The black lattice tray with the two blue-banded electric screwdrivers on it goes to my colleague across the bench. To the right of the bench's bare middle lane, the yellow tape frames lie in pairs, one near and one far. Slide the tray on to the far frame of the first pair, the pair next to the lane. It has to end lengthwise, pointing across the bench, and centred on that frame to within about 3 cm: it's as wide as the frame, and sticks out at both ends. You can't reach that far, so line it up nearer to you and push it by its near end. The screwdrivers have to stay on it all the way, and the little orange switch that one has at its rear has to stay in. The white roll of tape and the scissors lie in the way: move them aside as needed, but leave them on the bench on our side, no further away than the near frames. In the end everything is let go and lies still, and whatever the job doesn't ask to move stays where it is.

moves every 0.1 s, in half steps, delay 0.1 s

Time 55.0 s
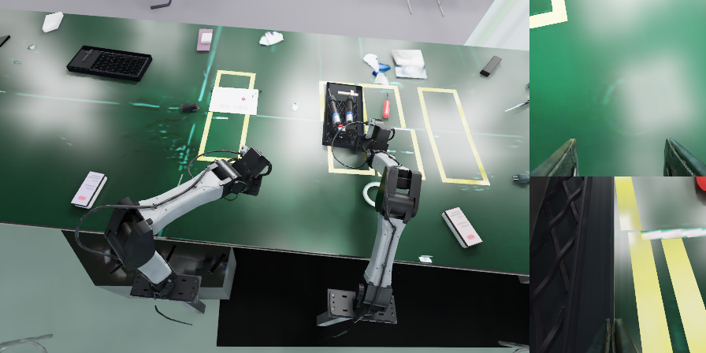C559 R612733443510556582599501488003 L493701370513585550597501474049

hold
hold
R500458514504500495497
R502414525513500494497
R502362539524500493497
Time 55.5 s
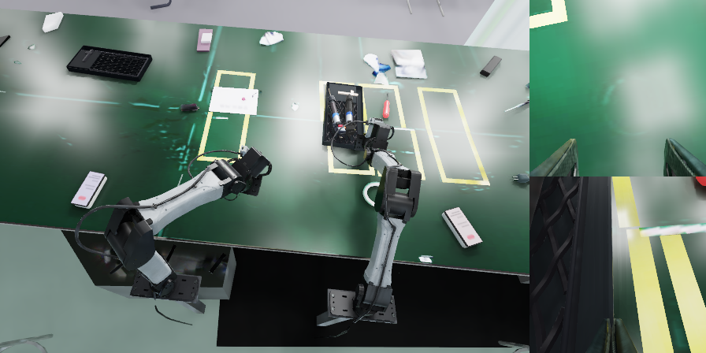C559 R611733443511559580599501486003 L493701370513585550597501474049

R504312553539498493497
R506298566548498492497
R505290579558500493497
R505296590562500492497
R507304601565502493497
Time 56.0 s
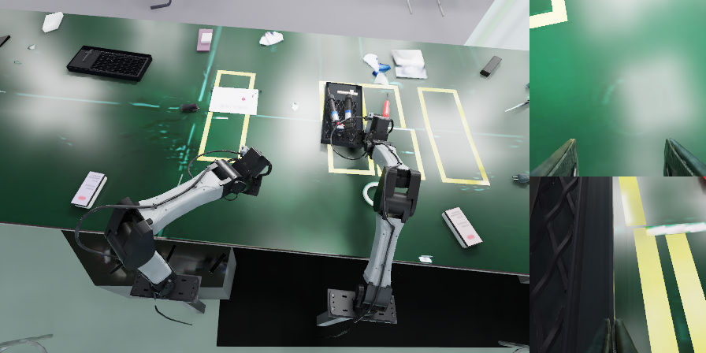C559 R609730444511565575599501486003 L493701370513585550597501474049

R515306605567502492497
R526302603567504492497
R539296601567508492497
R549294602568510490497
R553292601568510490497
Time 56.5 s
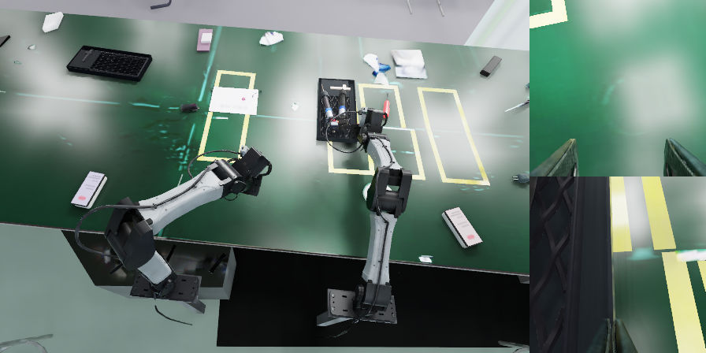C559 R605731452508566575599500489003 L493701370513585550597501474049

R558290598568512490497
R561292591575514490497
R563296583580516490497
R565296579584518489498
R567294585590518488498
